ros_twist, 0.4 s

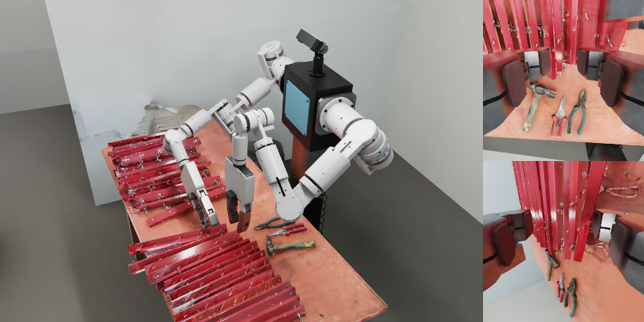R 535 199 67, -14 83 -55, 4 -54 -84, 101. L 453 285 129, 4 4 -100, 14 -99 -3, 52. Camera 871 1474 1298, -28 -78 -56, -94 34 0

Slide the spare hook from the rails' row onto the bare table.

right_twist: {linear: {x: 0.002, y: 0.004, z: 0.000}, angular: {x: 0.00, y: 0.00, z: 0.00}}
right_gripper: {position: 0.101}
left_twist: {linear: {x: 0.029, y: 0.038, z: 0.012}, angular: {x: -0.07, y: -0.04, z: -0.02}}
left_gripper: {position: 0.051}
